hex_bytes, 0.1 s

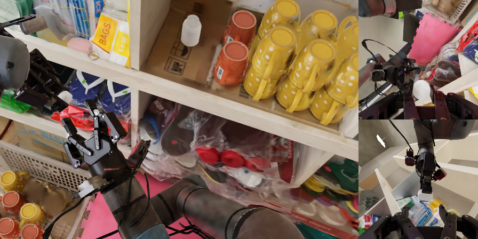R -150 719 398, -53 -25 81, 69 -68 24, 69. L -177 685 407, 66 72 -20, -8 33 94, 37. Camera 854, 7 88 47, 100 -8 0

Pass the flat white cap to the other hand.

8008008008008008003357FF7F27D078288C793FFD
